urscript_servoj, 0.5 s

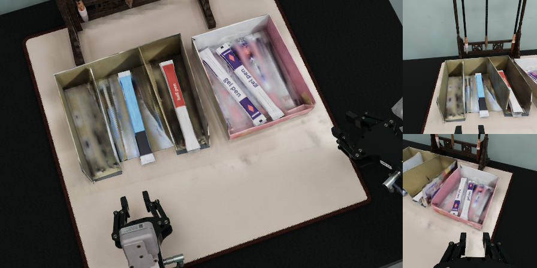R joints 25 89 -68 -119 69 -10 -10, 419 -261 122, 78 41 -47, 47 -88 1, 28. L joints 2 30 53 -118 -33 15 58, 400 93 91, 93 -2 -37, -2 -100 1, 28. Camera 179 49 1000, 31 -9 -95, -28 -96 0
servoj([0.4364, 1.5490, -1.1815, -2.0704, 1.2087, -0.1819, -0.1753]) # right
rq_move(158) # right
servoj([0.0383, 0.5186, 0.9234, -2.0589, -0.5746, 0.2697, 1.0142]) # left
rq_move(157) # left

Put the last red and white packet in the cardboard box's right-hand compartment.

rq_move(156) # right
servoj([0.1213, 0.7625, 0.7433, -2.2061, -0.7574, 0.2810, 0.9221]) # left
rq_move(155) # left
